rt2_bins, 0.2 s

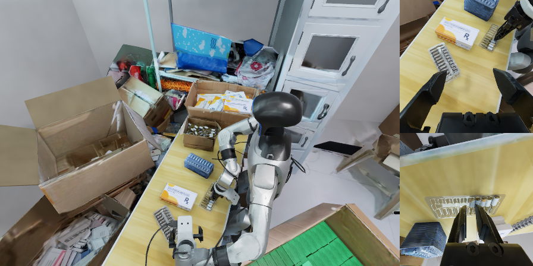R 159 91 24, 23 5 -97, 19 98 10, 14. L 214 285 115, 24 -68 -69, -94 -35 2, 82. Camera 92 515 920, 21 -65 -74, -95 -31 0

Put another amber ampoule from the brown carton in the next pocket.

0 128 127 137 128 128 128 210 128 128 128 128 128 128 0
